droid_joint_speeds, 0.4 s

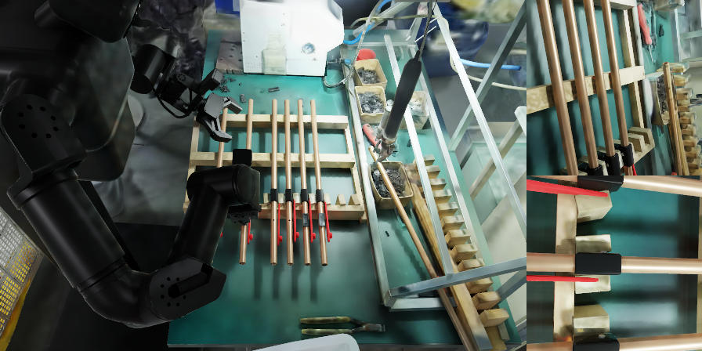R joints -48 -38 84 -120 -23 66 29, 297 -31 86, -1 34 -94, 100 4 0, 13. L joints 57 10 2 -143 4 28 -2, 262 222 146, 82 -12 -56, -16 -99 -1, 107. Camera 384 -610 1039, -4 60 -80, 100 6 0

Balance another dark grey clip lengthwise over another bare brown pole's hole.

[-0.01, 0.00, 0.02, 0.00, 0.01, -0.02, 0.02, 0.77, 0.00, 0.00, 0.00, 0.00, 0.00, 0.00, 0.00, 0.00]
